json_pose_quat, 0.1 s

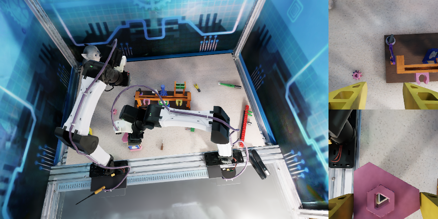R 117 162 182, 1 52 -86, 100 4 3, 63. L 340 174 311, 49 -8 -87, -17 -99 0, 34. Camera -185 9 982, 46 -2 -89, -9 -100 -2
{"right": {"position": [0.117, 0.162, 0.182], "rotation": [0.183, -0.666, -0.696, -0.197], "gripper": 0.063}, "left": {"position": [0.340, 0.174, 0.311], "rotation": [0.020, 0.963, -0.082, 0.255], "gripper": 0.034}}

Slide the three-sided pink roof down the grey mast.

{"right": {"position": [0.119, 0.160, 0.176], "rotation": [0.189, -0.668, -0.694, -0.194], "gripper": 0.023}, "left": {"rotation": [0.020, 0.963, -0.083, 0.255], "gripper": 0.035}}
